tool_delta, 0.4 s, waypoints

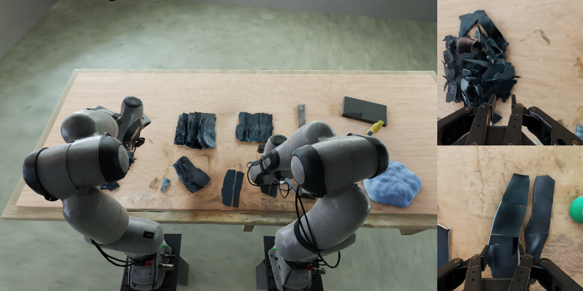R 220 1147 520, -1 100 0, 99 1 -13, 50. L -458 1030 640, -34 94 0, 94 34 2, 30. Camera 1178, -1 85 53, 100 1 0

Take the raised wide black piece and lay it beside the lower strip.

R500500500500500500460 L481411560506507497501
